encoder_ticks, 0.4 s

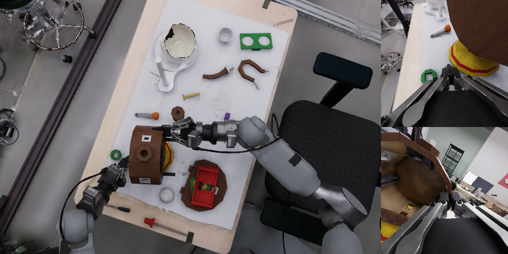R joints -71 57 41 95 12 19 -38, 546 -251 185, 82 58 0, 51 -71 49, 8. L joints 4 -71 46 -61 -37 17 41, 585 -121 18, 14 -74 -65, -98 -19 0, 0. Camera 399 -233 1037, 8 -11 -99, -78 -62 1
1242,2694,2512,3134,2181,2264,1610,8,2096,1244,2568,1358,1627,2243,2511,0

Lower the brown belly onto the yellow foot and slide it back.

1239,2698,2510,3129,2170,2273,1617,0,2102,1240,2572,1363,1631,2227,2514,0
